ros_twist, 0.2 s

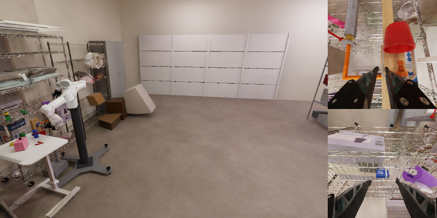R 304 -471 240, 47 -23 -85, 48 88 3, 65. L 369 72 -4, 80 -46 -39, 51 86 3, 20. Camera -412 2536 1026, -32 -88 -35, -94 35 0

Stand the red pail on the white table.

right_twist: {linear: {x: 0.000, y: 0.000, z: 0.000}, angular: {x: 0.00, y: 0.00, z: 0.00}}
right_gripper: {position: 0.066}
left_twist: {linear: {x: 0.050, y: -0.029, z: -0.023}, angular: {x: 0.00, y: 0.00, z: 0.00}}
left_gripper: {position: 0.019}
